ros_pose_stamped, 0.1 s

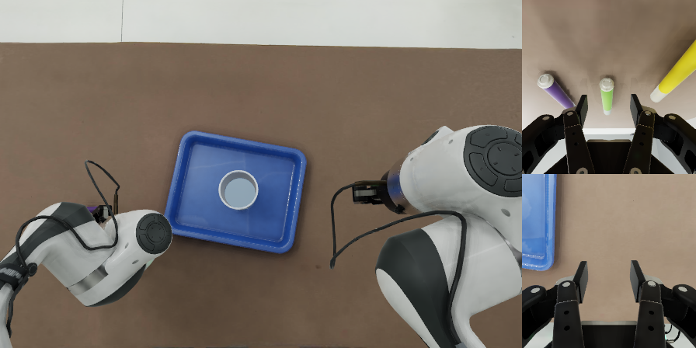R 496 -220 227, -2 -1 -100, 3 -100 1, 46. L 415 403 30, -5 65 -75, -100 -6 1, 56. Camera 444 12 865, 15 -2 -99, 0 -100 2
right_pose: {position: {x: 0.4955, y: -0.2201, z: 0.2266}, orientation: {x: 1.000, y: 0.013, z: -0.010, w: 0.007}}
right_gripper: {position: 0.0459}
left_pose: {position: {x: 0.4146, y: 0.4027, z: 0.0302}, orientation: {x: -0.681, y: 0.643, z: 0.260, w: 0.235}}
left_gripper: {position: 0.0557}

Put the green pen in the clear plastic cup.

right_pose: {position: {x: 0.5022, y: -0.2190, z: 0.2269}, orientation: {x: 1.000, y: 0.030, z: -0.001, w: -0.001}}
left_pose: {position: {x: 0.4183, y: 0.4041, z: 0.0145}, orientation: {x: -0.681, y: 0.647, z: 0.251, w: 0.234}}
left_gripper: {position: 0.0558}
